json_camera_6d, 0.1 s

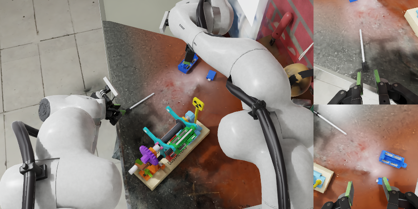R 113 -175 1309, -11 53 84, 17 -82 54, 61. L -136 20 1328, 54 1 84, 62 67 -41, 26. Camera 1208, 0 -51 -86
{"right": {"position": [0.113, -0.175, 1.309], "rotation": [-0.979, -0.202, -0.002, 0.168, -0.821, 0.545], "gripper": 0.061}, "left": {"position": [-0.136, 0.020, 1.328], "rotation": [0.565, -0.746, -0.353, 0.622, 0.666, -0.412], "gripper": 0.026}}

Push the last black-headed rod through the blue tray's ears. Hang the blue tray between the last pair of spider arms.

{"right": {"position": [0.113, -0.175, 1.328], "rotation": [-0.998, -0.050, -0.026, 0.031, -0.868, 0.496], "gripper": 0.061}, "left": {"position": [-0.139, 0.017, 1.340], "rotation": [0.568, -0.742, -0.356, 0.621, 0.670, -0.406], "gripper": 0.026}}
